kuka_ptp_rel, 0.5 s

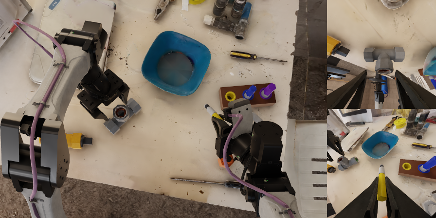R joints 11 85 33 14 -24 0, 351 -88 108, 62 54 -57, 50 -83 -25, 13. L joints 0 122 95 -79 20 -51, 340 173 86, -27 -34 -90, 80 -59 -2, 58. Camera 142 12 990, 23 4 -97, 17 -99 0

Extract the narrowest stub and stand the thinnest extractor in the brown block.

R: GRIP(0.0)
L: PTP_REL {A1 -0.70, A2 -0.13, A3 -3.26, A4 3.37, A5 0.31, A6 -1.26}
L: GRIP(57.5)
